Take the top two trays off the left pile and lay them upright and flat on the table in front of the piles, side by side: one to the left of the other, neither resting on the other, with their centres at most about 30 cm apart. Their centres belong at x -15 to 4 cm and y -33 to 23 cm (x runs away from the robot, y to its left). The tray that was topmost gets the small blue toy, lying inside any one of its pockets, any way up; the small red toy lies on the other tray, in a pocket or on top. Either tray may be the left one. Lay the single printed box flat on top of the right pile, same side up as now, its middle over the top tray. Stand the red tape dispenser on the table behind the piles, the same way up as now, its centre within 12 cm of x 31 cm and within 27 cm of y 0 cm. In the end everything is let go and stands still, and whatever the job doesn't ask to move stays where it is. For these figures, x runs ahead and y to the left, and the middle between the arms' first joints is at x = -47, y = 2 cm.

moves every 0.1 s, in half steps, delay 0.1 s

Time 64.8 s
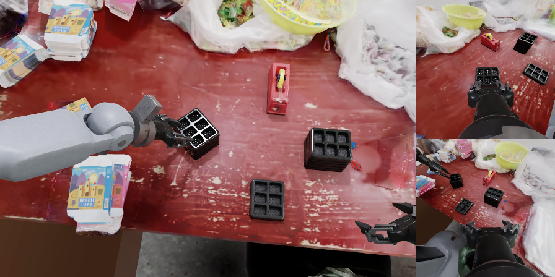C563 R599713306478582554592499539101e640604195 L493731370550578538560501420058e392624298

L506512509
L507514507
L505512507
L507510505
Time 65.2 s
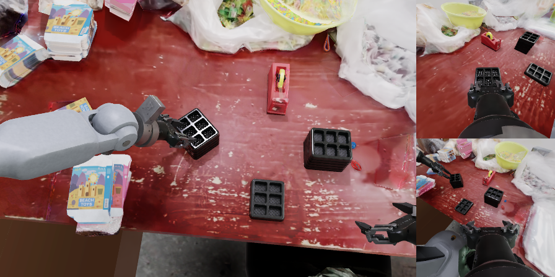C563 R599713306478582554592499539101e640604195 L494733372550578538560501420058e394625300

L505510505
L507508505
L505508505
L505504503500500500470
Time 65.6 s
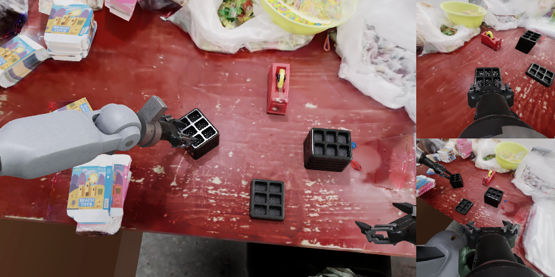C563 R599713306478582554592499539101e640604195 L495735373549578538560501420058e395627301

L500502500500500500470
L500500500500500500478
L500500500500500500493
L500500500500500500493
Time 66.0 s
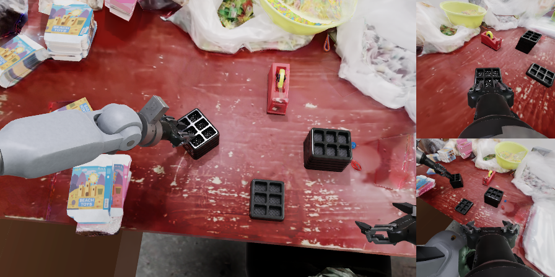C563 R599713306478582554592499539101e640604195 L495736373549578538560501420035e396626301

L500500500500500500493
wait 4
L503472495500506500490
L506442489500512500490
L522444472502516500490
L536468449500518500490
L543482434498518500490
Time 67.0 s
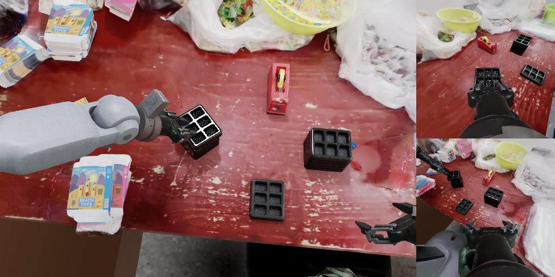C563 R599713306478582554592499539101e640604195 L498727369552578535553502415035e394622300

L542492438500516500490
L542502438500512500490
L544510436498512500490
L547512431498514500490
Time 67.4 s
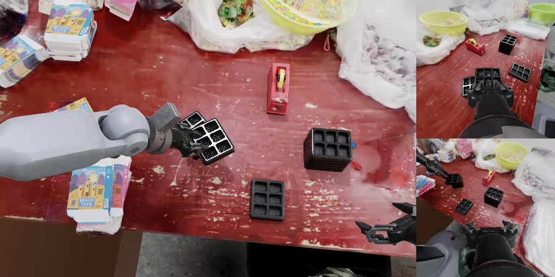C563 R599713306478582554592499539101e640604195 L507726358556578529545502411035e395622301

L544516436500514500490
L543516434498514500490
L548516437498514500490
L553514442500514500490
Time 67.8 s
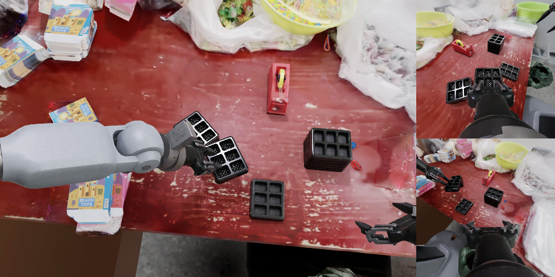C563 R599713306478582554592499539101e640604195 L516728346558578524536502407035e398623303

L551516445500514500490
L554516450498514500490
L559516455498514500490
L560516459500514500490
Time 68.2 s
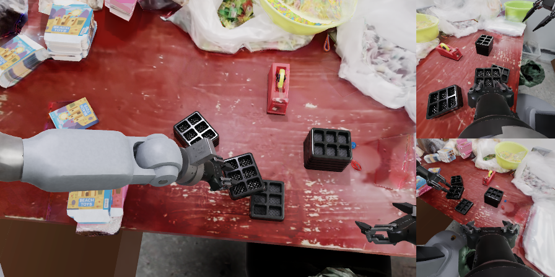C563 R599713306478582554592499539101e640604195 L527731335560578518527501404035e405626307

L561516467500512500490
L565514475500512500490
L565514479500512500490
L566514483500514500490
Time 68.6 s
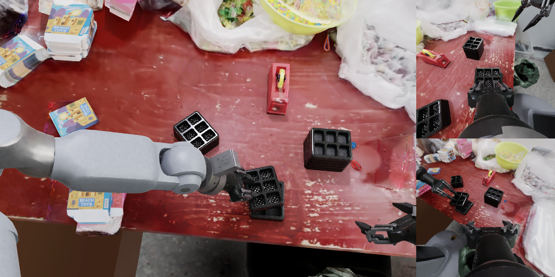C563 R599713306478582554592499539101e640604195 L540734328562578512518501402035e416629312

L569514486500514502490
L570512492500512502490
L570514494500510500490
L569516498500508500490
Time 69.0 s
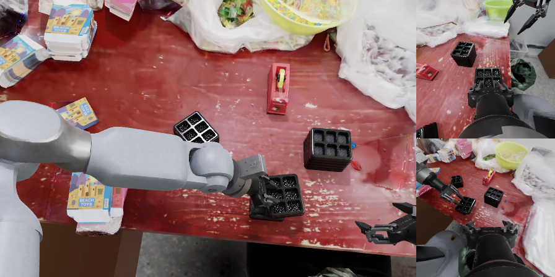C563 R599713306478582554592499539101e640604195 L555736325562578506508501400035e430632315

L569514500500508500490
L571514500502510500490
L567518501502510500490
L559518500500508500490
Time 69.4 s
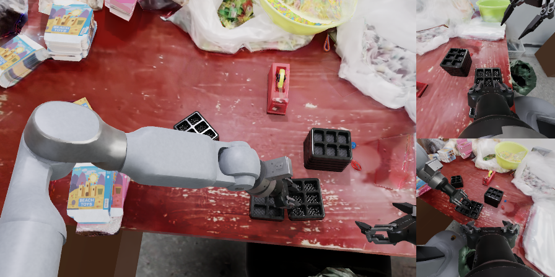C563 R599713306478582554592499539101e640604195 L569739323563578501500501400035e443635317

L539514503
L525518506500506500490e527522493
L520524501500508500490e525526492
L519522503500506500504
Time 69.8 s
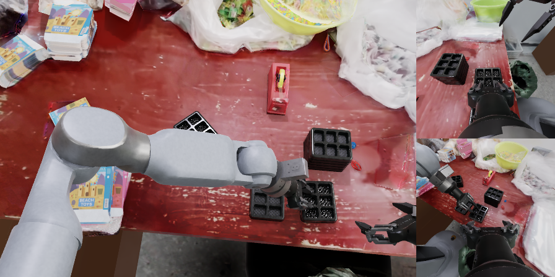C563 R599713306478582554592499539101e640604195 L577742323563578498495502400035e452638316

L518516501500506500490
L511516502500504502493
L506516501500504502493
L506512499500504500493e505522493
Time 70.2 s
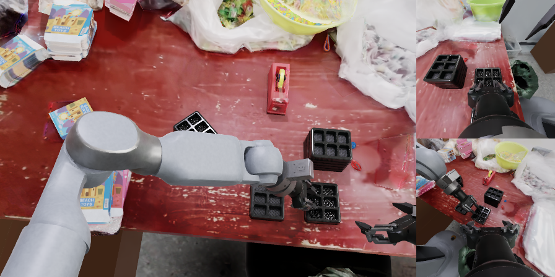C563 R599713306478582554592499539101e640604195 L581745322562578496491502400035e456641315

L504510501e499524492
L500510500
L499510504
L498512500
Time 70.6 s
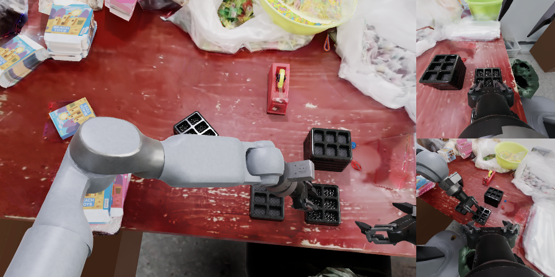C563 R599713306478582554592499539101e640604195 L581747322562578495489502401035e457643314

L500508500498500500518
L500504498498500500518
L498502500500500500514
hold
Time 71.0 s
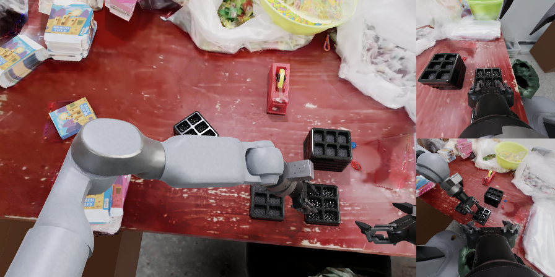C563 R599713306478582554592499539101e640604195 L581748323563578495490501401050e457644314

hold
L498502500
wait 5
R518512521502494500460 L480482501500494502500
R534524543502490500460 L460464503500490502500
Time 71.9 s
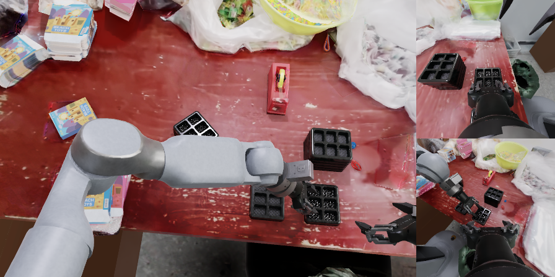C563 R599713306478581554592499540098e640604196 L580748323562578495491501400052e456644314

R531522537502496500460 L474464500500494498500
R529522538502496502469 L469470495500494498540
R528528546500492502482 L448474495498488500540
R540534558502492502491 L433472501500486500540
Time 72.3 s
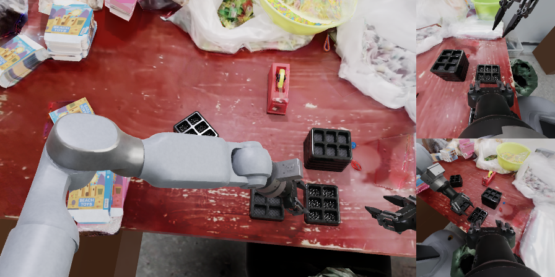C563 R604718314474581553589499545050e642610201 L572743324562579500498501400071e447642315

R527522540 L464476494500494498521
R527522542502494500500 L462480490500496498509
R523528553502490502500 L447478499500492500500
R530532568504492501500 L429478502500490500500
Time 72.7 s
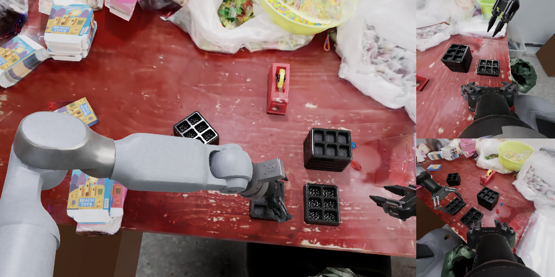C563 R610723322470580552587499550045e644617208 L561740324562579504505501400101e435640315

R524520545 L461480495
R518520548502496500500 L461482495500494498500e463472498
R518526558502492502500 L447480499500490500500e452468494
R518530570503490504500 L427484502500486502500
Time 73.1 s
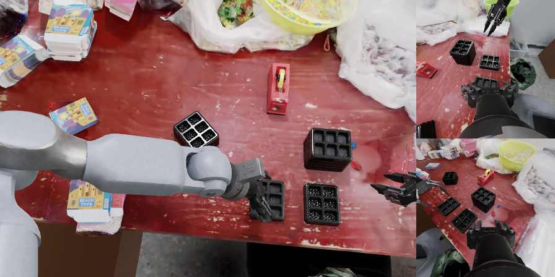C563 R614728332468579552584499554045e644625216 L550737324561579508511501401101e424636313

R518520548 L457488495498492500500
R515518550504496499500e490546536 L458486491498494500500
R510526559504492499500e484558549 L445482497500490500500e451472484
R507536568503492504500 L429482500500486500500e439468478
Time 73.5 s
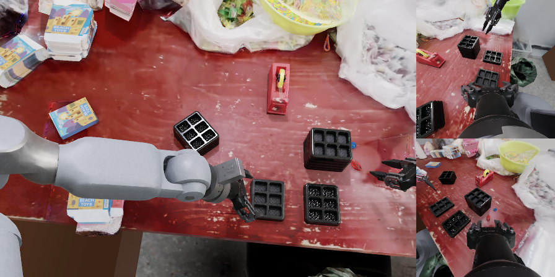C563 R617733342464578551581498559045e643634226 L538735324560579512519501402101e413633310

R508524545 L457486495500492500500
R510518549502496500500 L457486497500492500500
R504526558502492500500 L445482499500490500500
R500532571502490502500 L429482502500486500500
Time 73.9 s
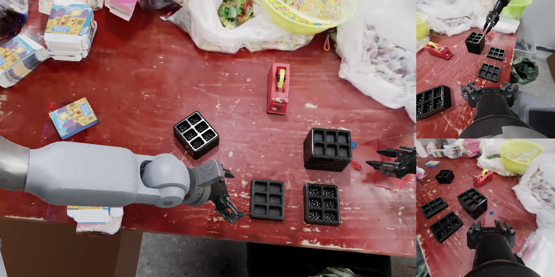C563 R618738352461577550578499563045e639643236 L526733324559579517526501404101e404629306

R502520548 L459486497500492500500
R508508521 L459486495500492500500
R505502503 L443482500500490500500e456474467
L427484500498486500500e446472456
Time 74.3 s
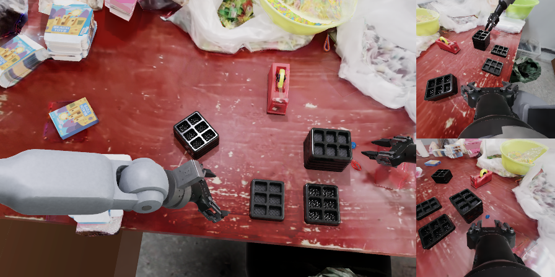C563 R619742360459577549576499565045e635647245 L515730325557580521534501406101e394626299

L459486499500492500500
L459486499500492500500
L443482502500490500500
L427484502500486500500
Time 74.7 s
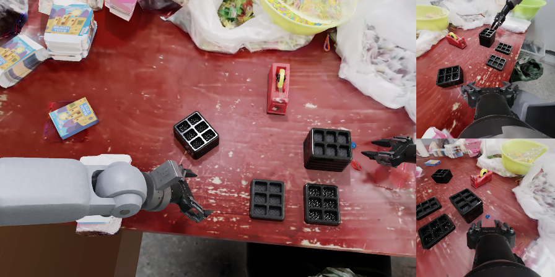C563 R618742360459577549576499565045e635647246 L504728325555580525541501409101e385622292

L459488497500492500500
L459488497500492500500
L443482502500490500500
L427484502500486500500
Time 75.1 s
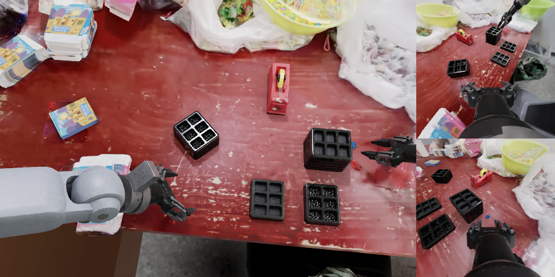C563 R618742360459577549576499566045e635647246 L492725325552580529548501412101e377620282

L458486501500492500500
L459488497500492500500
L445482501500490500500
L429484500498486500500
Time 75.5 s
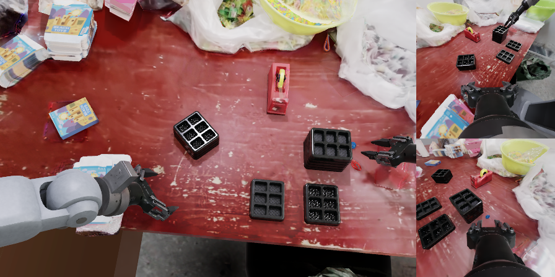C563 R618742360459577549576499566045e635647246 L480723325550580533554501416101e370618271

L458486501500492500500
L458488501500492500500
L443484502500490500500
L428484504500486500500
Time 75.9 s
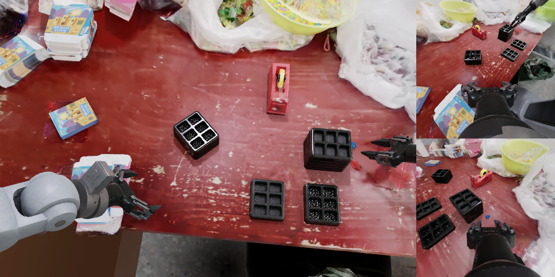C563 R618742360459577549576499566045e635647246 L469721325547581536561501420101e365617258

L458488501500490500500
L458488501500490500500
L443482502502490500500
L428480506502486500500
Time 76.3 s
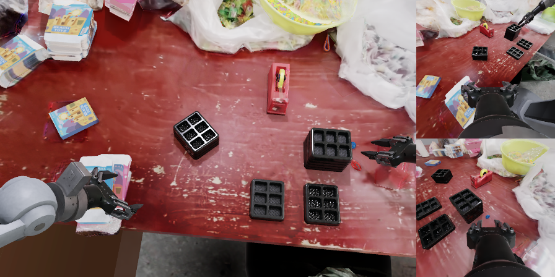C563 R618742360459577549576499566045e635647246 L457719325543581540567501426101e362617246

L459484507500490500500
L459484507500492500500
L442482506502490500500
L428482508502486502500
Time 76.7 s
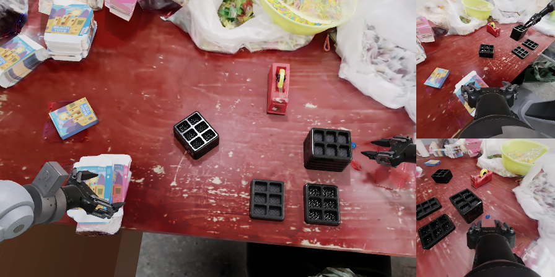C563 R618742360459577549576499566045e635647246 L446716325540581542572501431101e361617234

L453486508500490500500e501482469
L463486508502492500500e501476482
L464492502500494502500
L464492502500494500500
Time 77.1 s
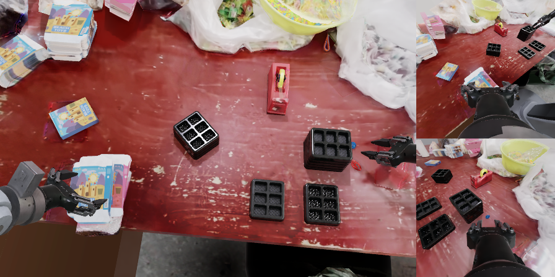C563 R618742360459577549576499566045e635647246 L436714326537581546577501436101e361615225

L472492505500494500500
L474492504
L483492505500496500500
L483494505e502482498
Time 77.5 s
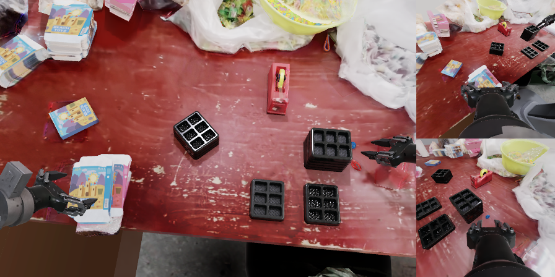C563 R618742360459577549576499566045e635647246 L431713326535581546579501439101e361614221

L487494504e500480500
L487496504502498502500
L489496504
L488496502500498500500
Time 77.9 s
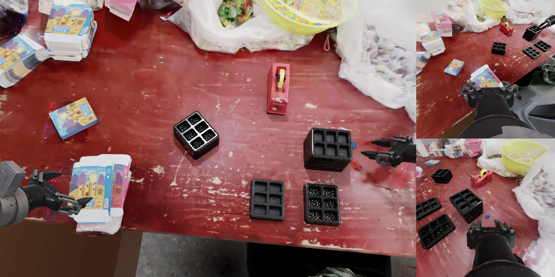C563 R618742360459577549576499566045e635647246 L428712326534581547580502440101e361612221

L492496501
L494496503
L498496502e501490504
L501496504e501490506
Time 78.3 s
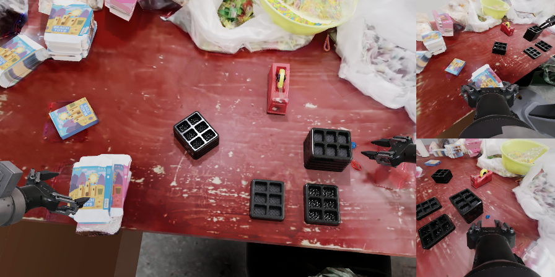C563 R618742360459577549576499566045e635647246 L427712326534581547580501440101e362611220

L501498504
hold
hold
hold
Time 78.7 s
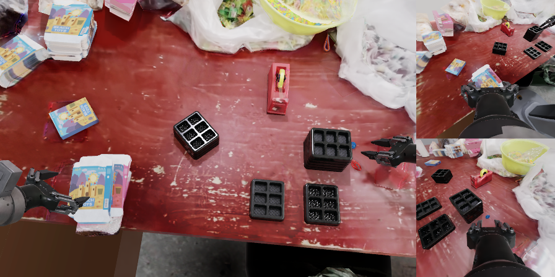C563 R618742360459577549576499566045e635647246 L427712326534581547580502441101e361610220

hold
hold
hold
R491514510
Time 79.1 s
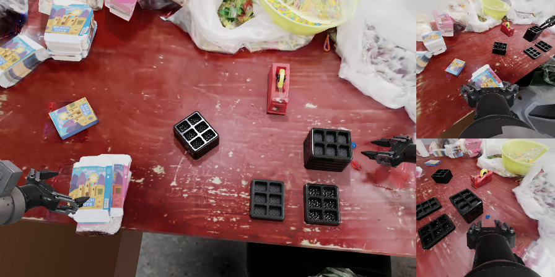C563 R618742360459577549576499566045e635648246 L427712326534581547580501440101e361610221

R485526517
R481528519
R488524514
R494520511
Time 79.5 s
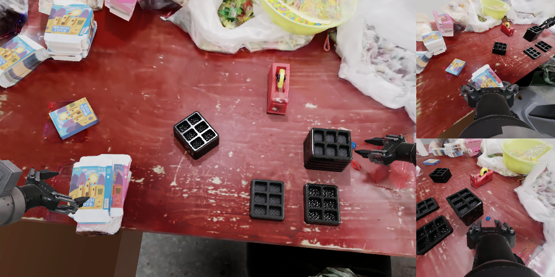C563 R615746363458576549575499566045e633650249 L427712326534581547580502440101e361610221

R495516509
R497514507
R497512507
R497510507
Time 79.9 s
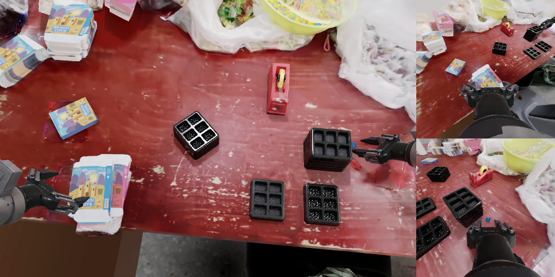C563 R614749365458576549575499566045e631652252 L427712326534581547580502440101e361610221

R495510507
R497510507
R497508505
R500504502500500500464
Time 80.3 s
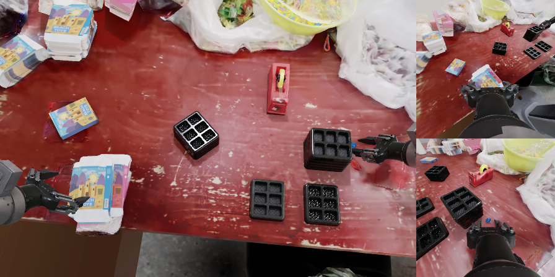C563 R613751366458577549575499566045e629653253 L427712326534581547580502440101e361610221

R502500500500500500464
R502500500500500500473
R500500500500500500491
R500500500500500500491
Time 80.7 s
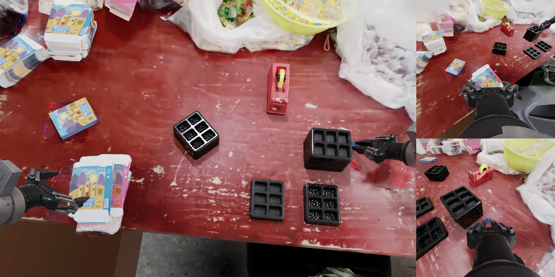C563 R613751366458576549575499566019e630653253 L427712326534581547580502440101e361610221

R500500500500500500491
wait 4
R500466500500504500490
R502432500500508500490
R503396504502514502490
R498382502502518502490
R494376501502518500490
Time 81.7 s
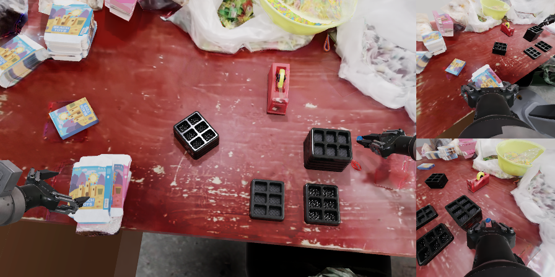C563 R614737366463577552581500559019e634647247 L427712326534581547580502440101e361610221

R492374499502518500490
R473382486504522499490e522472439
R457394473504528499490e521474434
R435448454500522502490
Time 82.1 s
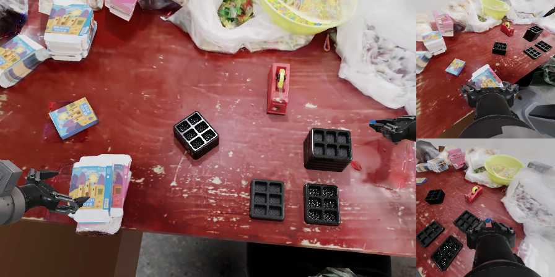C563 R612714365473576559590498543019e640640236 L427712326534581547580502440101e361610221

R430490449500516500490
R434516444498514500490
R453510461498508500490
R459518464498506500490
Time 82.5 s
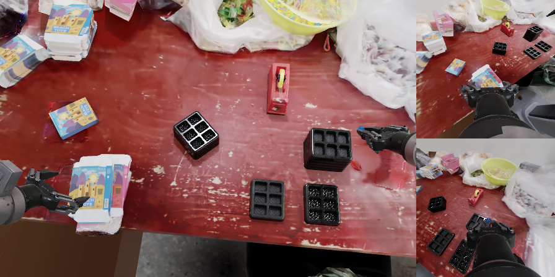C563 R600710357481576562595498531019e642638227 L427712326534581547580502440101e361610221

R457528463500510500490e504488489
R441538453498510500490e503488491
R459526464498506500490
R458520469500506502490
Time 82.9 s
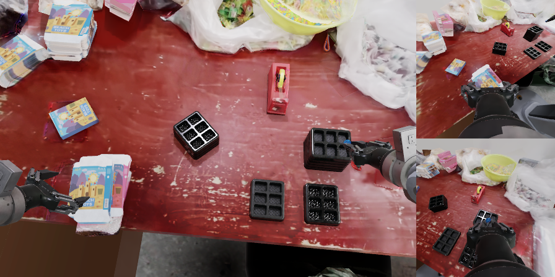C563 R592715351485576563597498524019e642637225 L427712326534581547580502440101e361610221

R459530462498512500490
R441540449496510501490
R452526466
R454528465498506502490
